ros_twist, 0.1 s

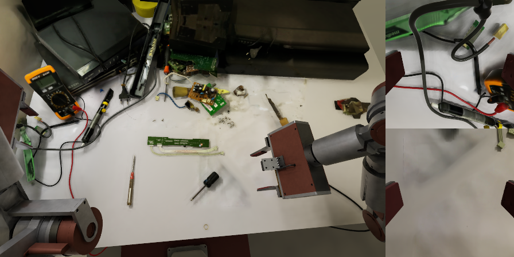R 330 -163 89, -4 32 -95, 100 2 -4, 84. L 467 430 81, -1 0 -100, 100 3 -1, 84. Camera 259 77 624, 34 -12 -93, -7 -99 10

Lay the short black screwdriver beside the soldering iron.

right_twist: {linear: {x: -0.034, y: 0.196, z: -0.002}, angular: {x: 0.11, y: -0.03, z: 1.15}}
right_gripper: {position: 0.084}
left_twist: {linear: {x: 0.000, y: 0.000, z: 0.000}, angular: {x: 0.00, y: 0.00, z: 0.00}}
left_gripper: {position: 0.084}
